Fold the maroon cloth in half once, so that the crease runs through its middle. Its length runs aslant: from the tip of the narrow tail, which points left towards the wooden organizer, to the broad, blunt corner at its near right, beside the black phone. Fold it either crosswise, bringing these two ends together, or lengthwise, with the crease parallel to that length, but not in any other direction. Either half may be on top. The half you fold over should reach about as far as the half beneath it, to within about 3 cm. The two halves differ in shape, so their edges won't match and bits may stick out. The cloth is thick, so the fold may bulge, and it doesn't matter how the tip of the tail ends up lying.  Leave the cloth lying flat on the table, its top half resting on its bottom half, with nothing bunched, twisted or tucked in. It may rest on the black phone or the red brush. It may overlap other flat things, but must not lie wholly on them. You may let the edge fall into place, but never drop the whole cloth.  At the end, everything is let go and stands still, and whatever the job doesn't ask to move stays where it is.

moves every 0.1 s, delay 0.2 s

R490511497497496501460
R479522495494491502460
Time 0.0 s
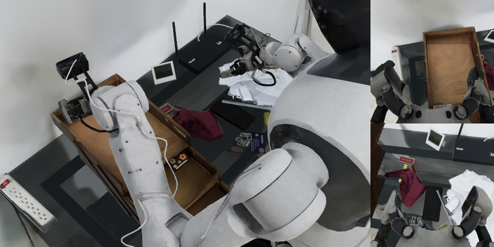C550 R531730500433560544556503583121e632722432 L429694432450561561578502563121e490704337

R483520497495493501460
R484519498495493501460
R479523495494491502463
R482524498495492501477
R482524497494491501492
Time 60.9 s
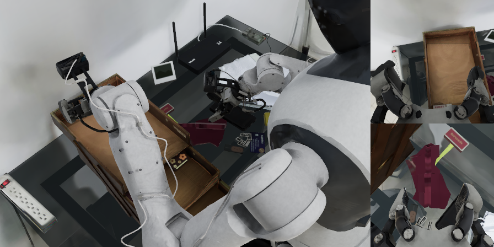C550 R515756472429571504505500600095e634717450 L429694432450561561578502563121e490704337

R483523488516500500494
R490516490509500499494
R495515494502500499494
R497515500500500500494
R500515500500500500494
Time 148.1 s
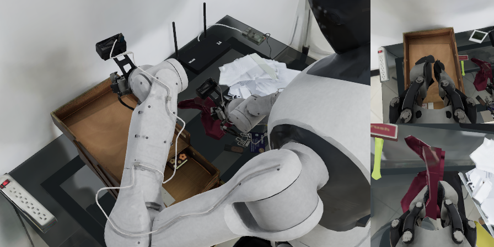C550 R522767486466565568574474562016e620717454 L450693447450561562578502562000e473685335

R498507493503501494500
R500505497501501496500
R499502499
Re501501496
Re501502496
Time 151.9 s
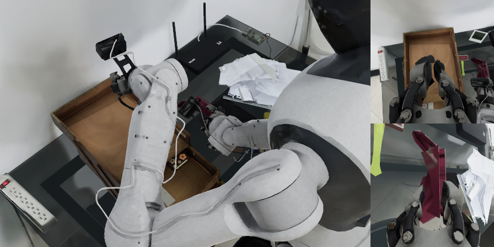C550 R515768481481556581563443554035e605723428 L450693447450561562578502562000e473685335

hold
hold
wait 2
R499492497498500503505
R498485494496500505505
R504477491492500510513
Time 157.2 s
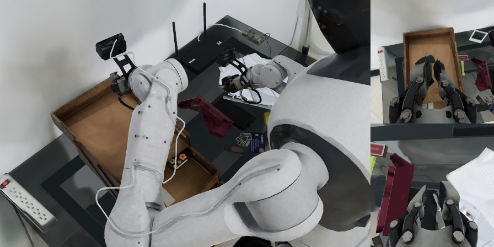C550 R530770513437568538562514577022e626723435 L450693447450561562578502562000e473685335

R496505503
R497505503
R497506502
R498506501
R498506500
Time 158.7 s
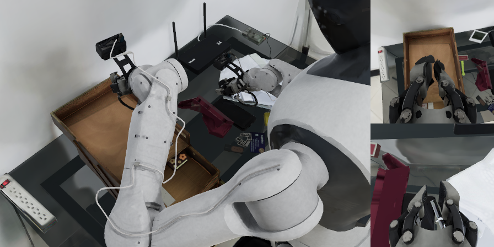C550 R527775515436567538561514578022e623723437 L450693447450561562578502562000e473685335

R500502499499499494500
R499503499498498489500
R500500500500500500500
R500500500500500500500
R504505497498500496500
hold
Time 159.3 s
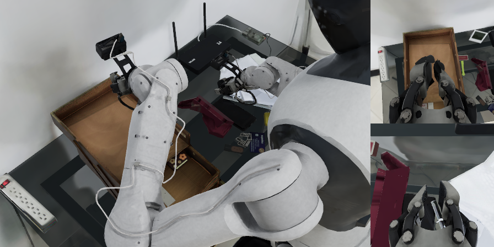C550 R527776515440571537561511578022e622722439 L450693447450561562578502562000e473685335

hold
hold
R499500498
R498500496
R497500493
R497501491
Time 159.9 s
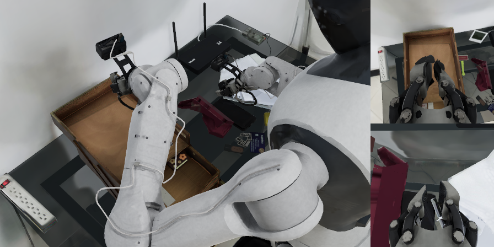C550 R528777514442573536561511578022e622722439 L450693447450561562578502562000e473685335

R497502491
R498501493
R498500493
R497500492
R497500491
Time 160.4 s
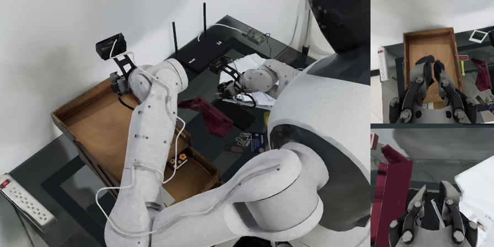C550 R527777511442573536561510578022e622723437 L450693447450561562578502562000e473685335

R498500494
R499500497
hold
hold
hold
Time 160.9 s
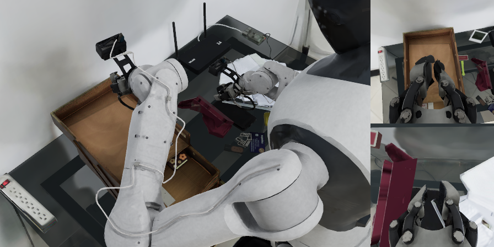C550 R526777508442573536561511578022e622723436 L450693447450561562578502562000e473685335

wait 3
R500497502
R501493505
R500478505
R500465505
R501453503502500502538
R503448501502500501538
R506448496501500501540
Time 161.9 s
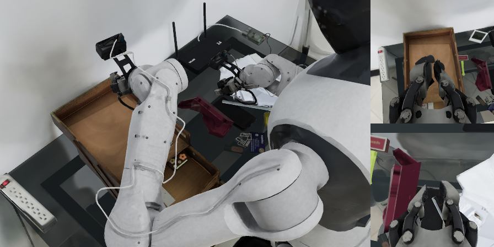C550 R526765509442573535561511578034e623723437 L450693447450561562578502562000e473685335

R506448493501500501540
R504469497501500501540
R501489501501500501540
R501499502500500500525
R501499501500500500512
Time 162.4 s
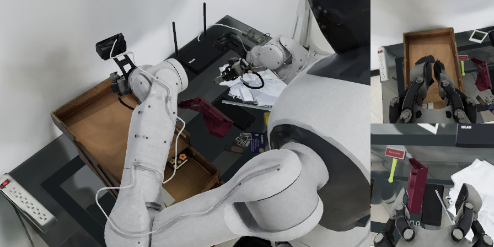C550 R528747506441572536561511578101e624722438 L450693447450561562578502562000e473685335

R500499502
R500499502
hold
hold
hold
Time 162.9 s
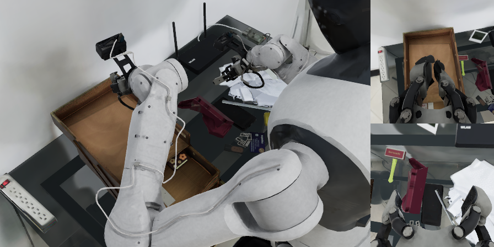C550 R529747507441572536561511578119e624722438 L450693447450561562578502562000e473685335

hold
hold
hold
hold
hold
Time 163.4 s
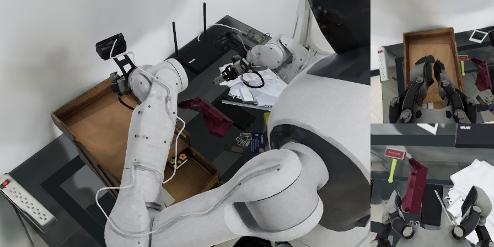C550 R529747507441572536561511578119e624722438 L450693447450561562578502562000e473685335

hold
hold
hold
hold
hold
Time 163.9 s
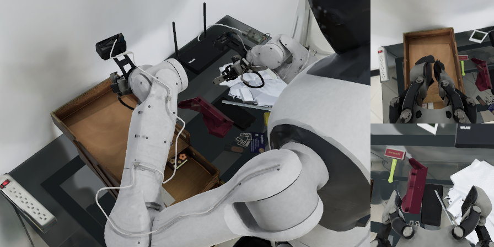C550 R529747507441572536561511578119e624722438 L450693447450561562578502562000e473685335

done
